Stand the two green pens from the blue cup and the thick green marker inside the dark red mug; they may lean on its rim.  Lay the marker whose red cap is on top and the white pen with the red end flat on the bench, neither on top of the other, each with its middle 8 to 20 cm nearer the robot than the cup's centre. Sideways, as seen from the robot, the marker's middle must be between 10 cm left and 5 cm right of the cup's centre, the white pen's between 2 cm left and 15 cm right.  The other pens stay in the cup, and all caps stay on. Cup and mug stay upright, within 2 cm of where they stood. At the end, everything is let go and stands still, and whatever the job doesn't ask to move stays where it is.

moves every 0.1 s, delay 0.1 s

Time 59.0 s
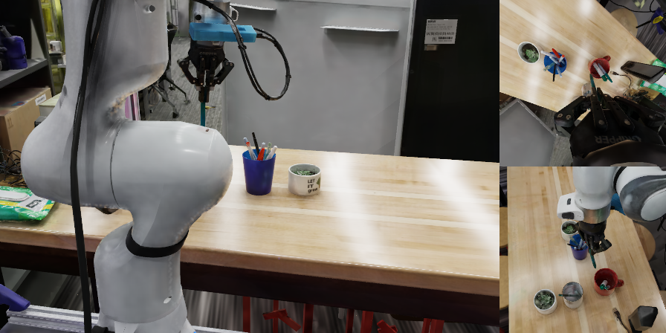C523 R469577529492600500406492466009e464480414

R477539487504500496491
R488543489503500497491
R497537491503501498491
R500534494503501498491
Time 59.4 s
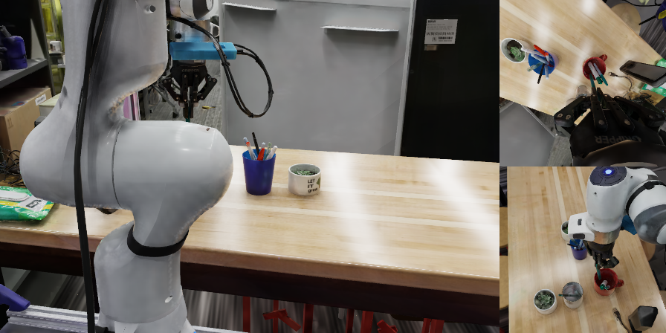C523 R463588527494600501406495466009e463480414

R500529496503501498491
R500525496503501499491
R499522496503500499491
R499518497503500499491
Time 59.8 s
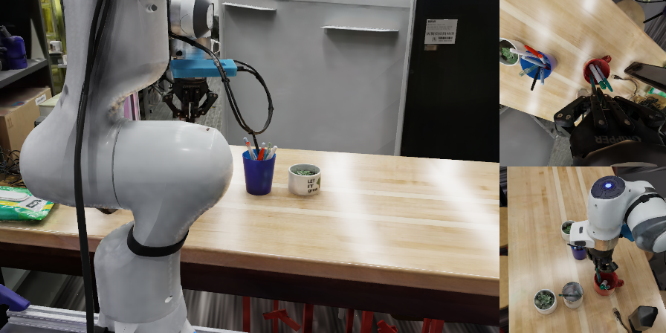C523 R464595526494600501406495466009e463480416

R499515497503500499491
R498513497503500499491
R498512496503500499491
R498513496
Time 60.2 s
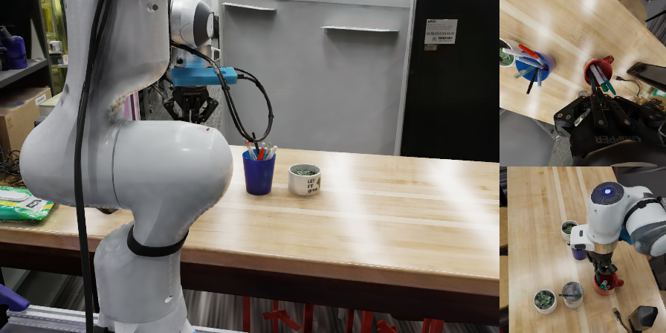C523 R464598526494600501406495466009e463481418

R498512496
R498510496
R498507497
R498504497
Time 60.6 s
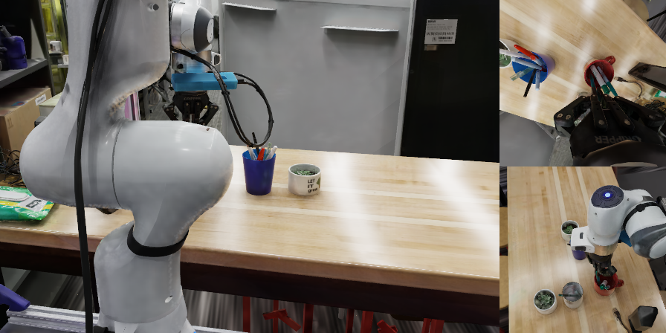C523 R464601526494600501406495466009e463481419

R498503497
R498503497
R498503497
R498502496
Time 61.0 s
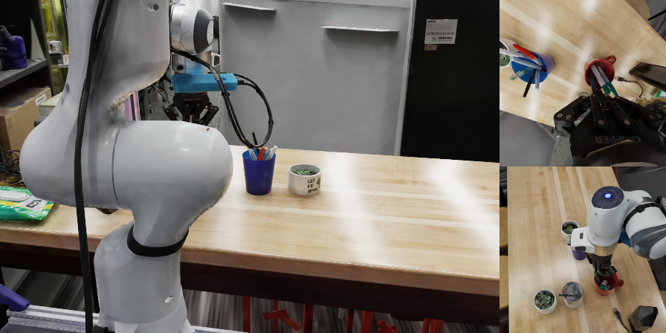C523 R464601526495600502406496466009e463481419

R498500496
R499498496
R501496497
R501496498
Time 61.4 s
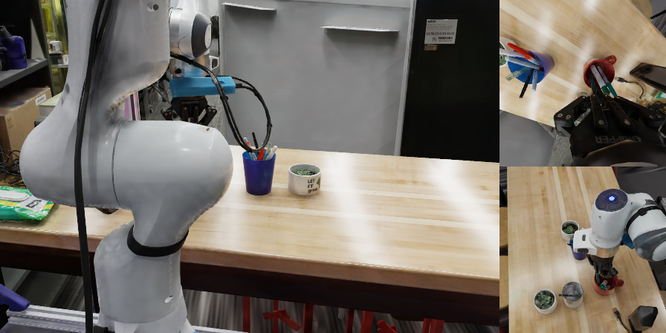C523 R463602526495600504406497466009e463481418

R501497499
hold
hold
R501502500
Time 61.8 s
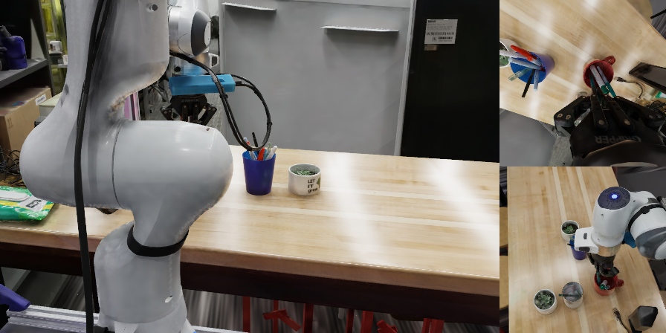C523 R463601525495600504406497466009e463481417

hold
hold
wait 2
R500501501500500500515
R500501501500500500515
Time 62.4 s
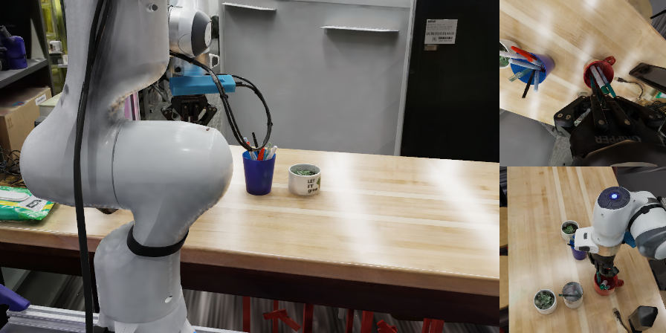C523 R463601525495600504406497466009e463481417

R500501501500500500515
R500501501500500500505
hold
hold
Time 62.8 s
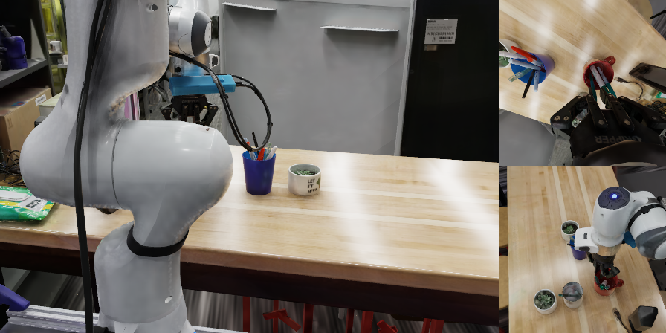C523 R463601525495600504406497466024e463481417

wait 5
R502486501499499500500
R503473500
R516462498498498500500
R527456493497497500500
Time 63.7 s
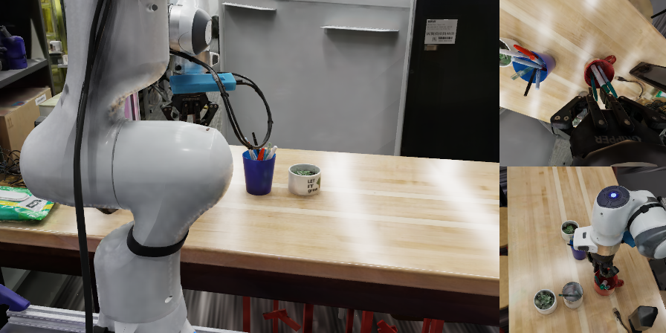C523 R464598526496600504406497466023e463480416

R539463489497496500500
R547474487496496500500
R549484486496495500500
R549490487496495500500
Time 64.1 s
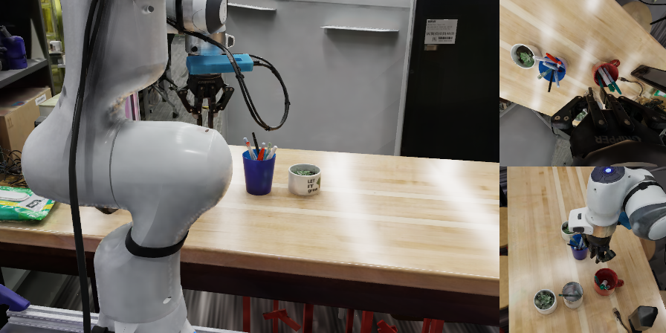C523 R477590525497600503406498465023e465479413

R547492488496495501500
R546492489496495501500
R532493492497496501500
R530495493497496501500
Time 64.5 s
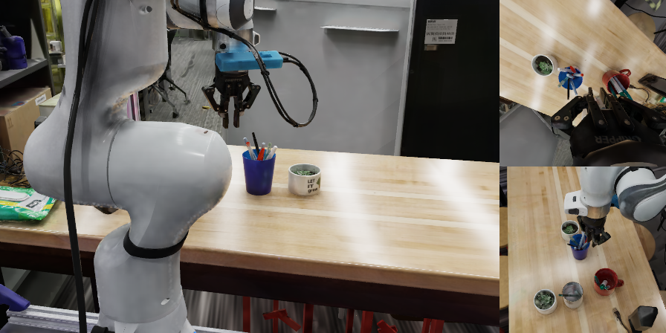C523 R490589522497600502407498464023e467479413

R526498494497495501500
R526499494496495501500
R525499495496496501500
R522499496497496501500
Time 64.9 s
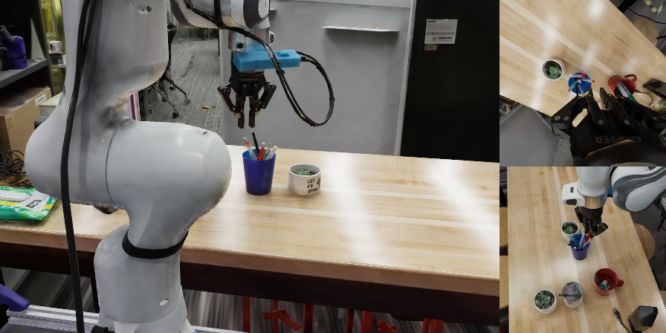C523 R499589521498600501407498462023e468480413

R516501496497496502500
R512503496497496502500
R509504496497496502500
R507504496497497502500
